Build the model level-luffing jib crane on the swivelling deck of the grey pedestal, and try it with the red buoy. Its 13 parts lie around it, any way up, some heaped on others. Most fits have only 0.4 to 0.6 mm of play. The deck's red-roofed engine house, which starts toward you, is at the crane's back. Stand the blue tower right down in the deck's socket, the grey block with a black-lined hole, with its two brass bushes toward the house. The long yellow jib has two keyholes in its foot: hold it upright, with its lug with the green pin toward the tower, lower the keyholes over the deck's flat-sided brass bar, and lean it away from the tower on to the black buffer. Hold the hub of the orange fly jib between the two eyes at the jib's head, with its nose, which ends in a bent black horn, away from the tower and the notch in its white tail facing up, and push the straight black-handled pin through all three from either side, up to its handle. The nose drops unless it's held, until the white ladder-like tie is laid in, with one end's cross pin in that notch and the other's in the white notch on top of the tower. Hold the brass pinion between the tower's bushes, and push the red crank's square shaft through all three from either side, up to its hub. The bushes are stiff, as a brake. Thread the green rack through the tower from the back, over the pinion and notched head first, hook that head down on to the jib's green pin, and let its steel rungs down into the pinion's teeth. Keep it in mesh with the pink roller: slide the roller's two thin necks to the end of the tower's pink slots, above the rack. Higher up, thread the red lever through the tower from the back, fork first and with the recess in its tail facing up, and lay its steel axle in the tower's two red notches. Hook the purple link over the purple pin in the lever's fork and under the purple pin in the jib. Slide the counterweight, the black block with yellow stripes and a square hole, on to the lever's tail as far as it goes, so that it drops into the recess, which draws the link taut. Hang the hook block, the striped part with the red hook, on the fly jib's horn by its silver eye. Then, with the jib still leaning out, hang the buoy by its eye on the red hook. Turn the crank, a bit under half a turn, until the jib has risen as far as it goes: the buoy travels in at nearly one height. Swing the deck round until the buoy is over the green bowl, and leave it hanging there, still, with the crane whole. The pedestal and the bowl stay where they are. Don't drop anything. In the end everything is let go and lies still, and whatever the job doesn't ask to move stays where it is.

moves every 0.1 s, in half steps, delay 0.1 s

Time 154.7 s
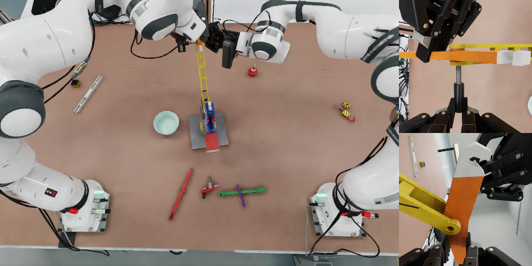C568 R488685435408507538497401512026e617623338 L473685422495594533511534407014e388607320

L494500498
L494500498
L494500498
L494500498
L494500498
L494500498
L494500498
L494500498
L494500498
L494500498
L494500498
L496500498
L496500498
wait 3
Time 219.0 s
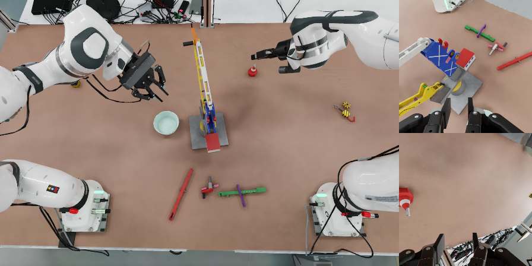C568 R556717428433567531428450452044e628606318 L459686362557578474436523427028e368597276

R676532445536444441505 L462514501493466478500
R676528441532442441500 L476502503498476484500
R674526437526440443505 L486494504502484490500
R672522435522438445500 L490492506504488492500
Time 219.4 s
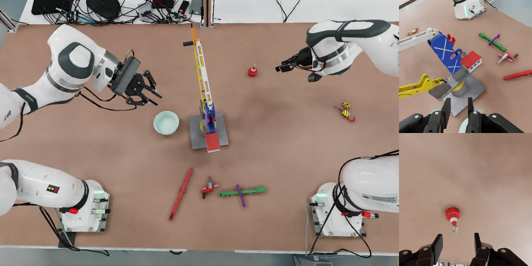C568 R584725420449582527434483427049e629602310 L454689361568570479450523416028e366598272

R670520433519436449505 L492492506504492494500
R668520433517434451500 L492494506504492494500
R668520433513434454500 L492496504504494496500
R666522435509432456500 L494496500504496498500
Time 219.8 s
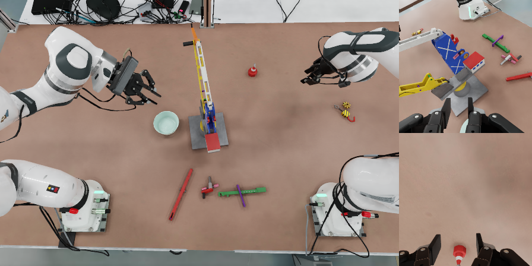C568 R612732410466592521457504410054e630600303 L453689362570569481453524415028e365598270

R664524441503432458500 L498498496
R665526449499432462500 L502498496
R659526461497434466500 L506500498
R653530469495436470500 L504500500
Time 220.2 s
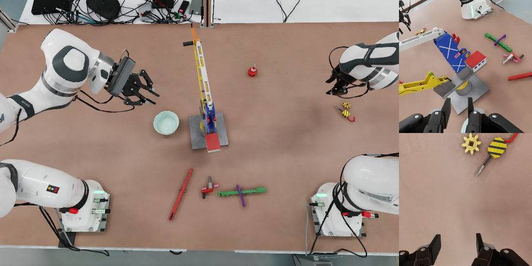C568 R640738399483598511490510401054e633599301 L452688362571569483455526415028e364598268

R637532480493444474500 L504502502
R622536486491448480500
R596542495492458486500
R578544506492464490500
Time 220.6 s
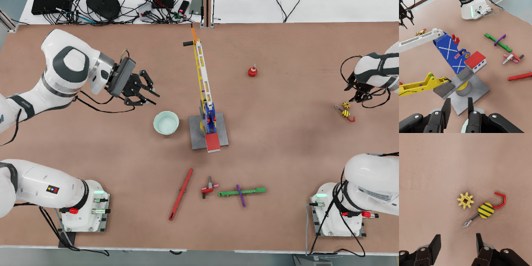C568 R662742390496600504517504401054e638600301 L452688362571569483455526415028e364598268

R555548518496472494500
R537552527498478496500
R521544535502484500500
R513536540504488500500
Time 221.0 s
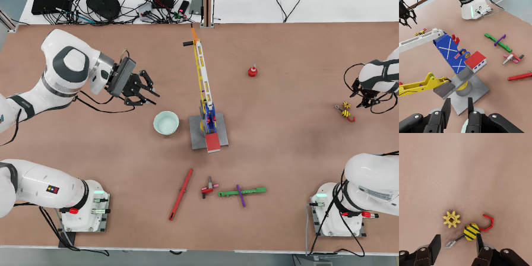C568 R669748386500600498527498404054e642601305 L452688362571569483455526415028e364598268

R511524542504490502500e513518542
R511514542504492500500
R509508542506492500500
R501506544506492502500
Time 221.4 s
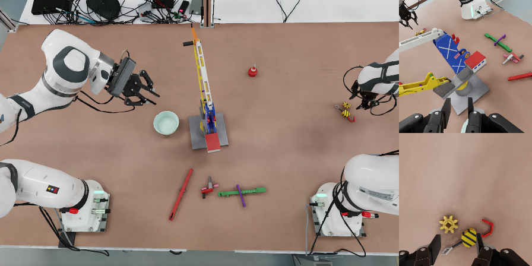C568 R671751386501600498529497404054e643603307 L452688362571569483455526415028e364598268

R501506542506492502500
R501506540506494502500 L502496502
R501508536504496504500 L502496502
R499508526 L502496502
